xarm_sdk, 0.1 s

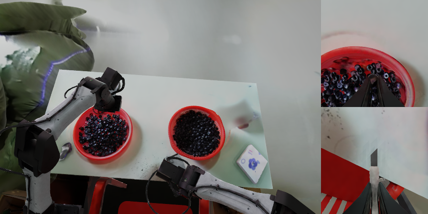R 152 -96 50, 12 1 -99, 51 -86 5, 11. L 433 213 82, 18 -2 -98, -4 -100 1, 11. Camera 58 -12 909, 43 2 -90, 7 -100 1
right.set_servo_cartesian([152.2, -96.3, 49.7, 176.9, -6.4, 30.9])
right.set_gripper_position(97)
left.set_servo_cartesian([432.8, 213.2, 81.9, 179.5, -10.2, -2.3])
left.set_gripper_position(94)

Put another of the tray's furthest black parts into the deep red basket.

right.set_servo_cartesian([156.6, -116.0, 71.5, 179.4, -9.1, 32.1])
right.set_gripper_position(0)
left.set_servo_cartesian([424.6, 175.4, 122.1, 176.5, -15.6, -8.2])
left.set_gripper_position(0)
